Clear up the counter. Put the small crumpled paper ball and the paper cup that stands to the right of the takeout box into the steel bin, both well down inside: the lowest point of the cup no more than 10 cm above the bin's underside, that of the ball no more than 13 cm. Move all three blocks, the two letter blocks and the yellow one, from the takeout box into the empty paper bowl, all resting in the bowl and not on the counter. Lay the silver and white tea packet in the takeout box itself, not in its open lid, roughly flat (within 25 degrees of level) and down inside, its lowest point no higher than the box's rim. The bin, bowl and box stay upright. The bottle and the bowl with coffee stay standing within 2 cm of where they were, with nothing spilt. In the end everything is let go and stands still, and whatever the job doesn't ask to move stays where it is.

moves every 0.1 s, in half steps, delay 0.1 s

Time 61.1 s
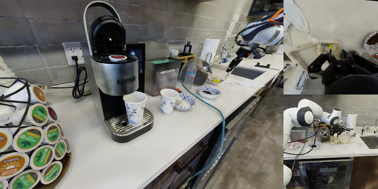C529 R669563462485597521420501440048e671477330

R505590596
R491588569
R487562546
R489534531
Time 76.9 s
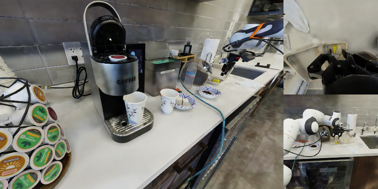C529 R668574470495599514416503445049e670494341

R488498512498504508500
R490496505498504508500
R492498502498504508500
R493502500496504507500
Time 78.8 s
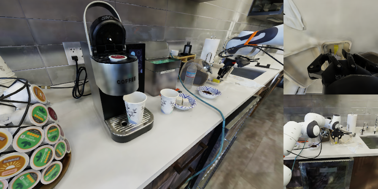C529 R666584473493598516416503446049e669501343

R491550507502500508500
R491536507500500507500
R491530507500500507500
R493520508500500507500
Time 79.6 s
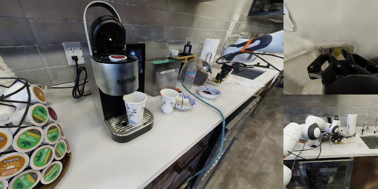C529 R665593473492598518415503447049e669504344

R522508502500504507500
R523508500500504507500
R524508498500506507500
R518508497499504506500
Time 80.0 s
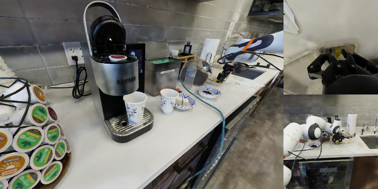C529 R669593474492598518414503449049e671504344

R512508496499504506500
R505502496499502506500
R498498496499502506500
R494490494499502506500
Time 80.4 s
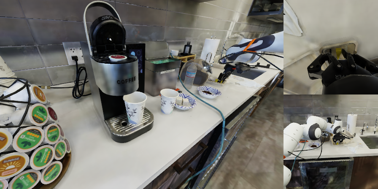C529 R671593474492598518414503450049e672504344

R491480495499502506500
R491480495499502506500
R491482495499502506500
R491488492499502506500
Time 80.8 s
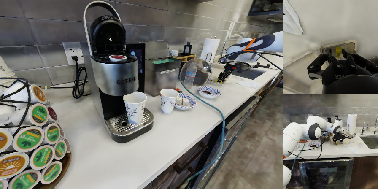C529 R671592474492598519414503450049e672504344

R492494490497502505500
R492496490497502505500
R492498490497502505500
R493498489497502505500
R493498489497502505500
R495498490497502505500
R495498490497502505500
R495498490497502505500
R495498490497502505500
R495498490497502505500
R495498490497502505500
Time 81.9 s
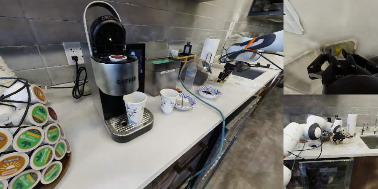C529 R671591475492598519413503450049e672503344

R496496491
R498496492
R500496493
R499498495
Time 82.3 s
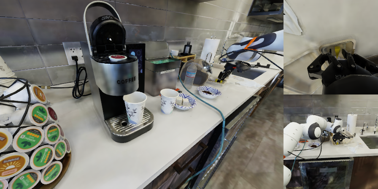C529 R670591474490598519413501451049e672503344

R499500495
R500500496
R499500497
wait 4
R496500495499494502500
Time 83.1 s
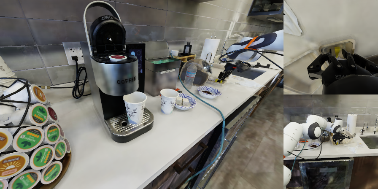C529 R670591474490598519413501451049e672503344

R494500494499488502500
R494500494500490500460
R496500495500492500460
R499500497500496500460
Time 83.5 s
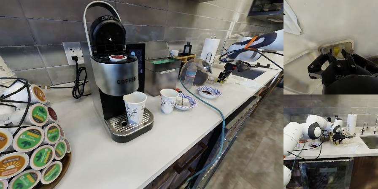C529 R669591473490598518414500448041e671502344

R501500498500496500464
R501502498500498500473
R501506498500498500478
R501508498500498500478
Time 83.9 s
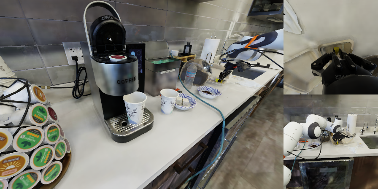C529 R669590473489598518415500448022e671502344

R500506500500498500478
R500504500
R500504500
R500504500
R500504500
R500504500
R500504500
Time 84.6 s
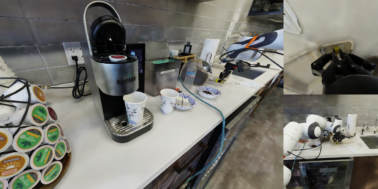C529 R669590473489598518415500447022e672502344

R500504500
R502506501
R502506501
R502506501
